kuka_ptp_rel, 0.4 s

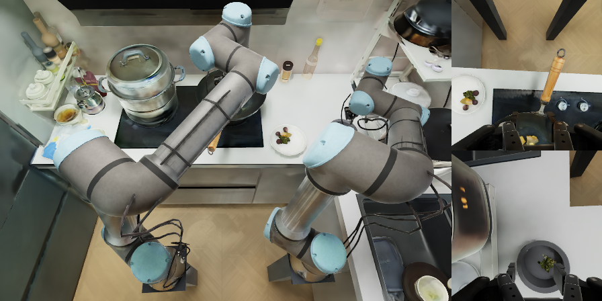R joints 54 -78 101 -120 -101 -32, 521 -553 191, 0 -22 -98, 8 97 -22, 55. L joints 48 -77 69 -81 -90 -42, 519 -10 378, 0 1 -100, 0 100 1, 42. Camera -97 48 1067, 50 -2 -87, -5 -100 0

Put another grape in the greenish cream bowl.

R: GRIP(55.9)
L: PTP_REL {A1 -2.63, A2 11.02, A3 -5.72, A4 -5.30, A5 -0.01, A6 -2.63}
L: GRIP(41.8)
